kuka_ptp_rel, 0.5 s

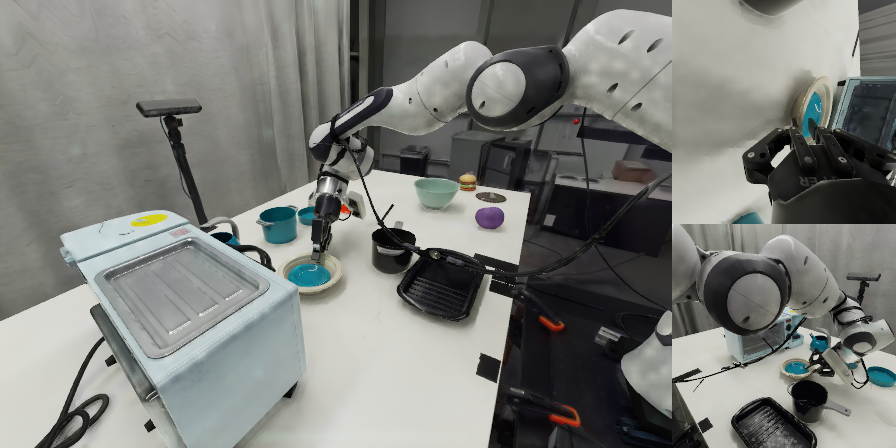R joints -17 62 6 -63 35 97 -45, 670 11 34, -22 71 -67, -21 63 74, 25. Camera 287 492 443, 49 -74 -45, -84 -54 -3

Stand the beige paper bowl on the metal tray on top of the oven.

PTP_REL {A1 0.02, A2 0.20, A3 -0.04, A4 0.35, A5 -0.09, A6 -0.11, A7 0.09}
GRIP(12.0)
